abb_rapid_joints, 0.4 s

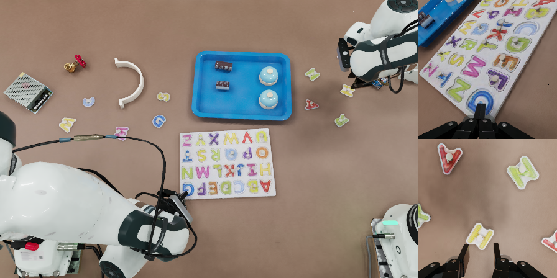R joints 23 14 -10 -140 -1 154 -80, 471 -426 61, 0 -4 -100, 100 7 0, 36. L joints -105 18 10 -154 107 139 -139, 90 133 22, 62 -36 -70, -74 -57 -36, 0. Camera -110 23 1043, 35 3 -93, 1 -100 -3
T_ROB_R: MoveAbsJ [22.6,13.6,-10.0,-140.2,-0.7,153.5,-80.0], vmax, fine, tool0;
T_ROB_R: g_MoveTo 36.0;
T_ROB_L: MoveAbsJ [-105.0,17.5,9.6,-154.1,107.0,138.7,-138.9], vmax, fine, tool0;
T_ROB_L: g_MoveTo 0.4;

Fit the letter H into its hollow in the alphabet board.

T_ROB_R: MoveAbsJ [20.5,14.9,-8.3,-141.4,4.0,156.3,-84.2], vmax, fine, tool0;
T_ROB_R: g_MoveTo 35.7;
T_ROB_L: MoveAbsJ [-104.9,20.0,9.3,-153.3,107.1,139.2,-139.8], vmax, fine, tool0;
T_ROB_L: g_MoveTo 0.2;
